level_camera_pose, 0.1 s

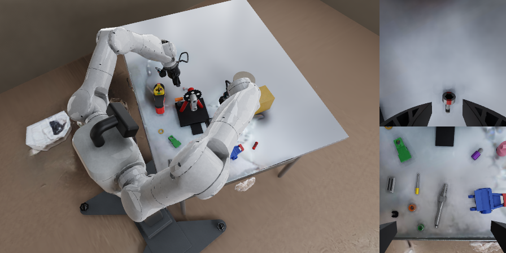R 127 865 498, -17 98 14, 95 12 30, 89. L -68 1130 956, 22 98 2, -17 1 98, 38. Camera 1199, 0 86 51, 100 0 0
R532716374483598514595512530089 L483783489522598502483501598038

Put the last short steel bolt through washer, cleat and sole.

R532716375483598514595512530089 L484783489520598503483501599039
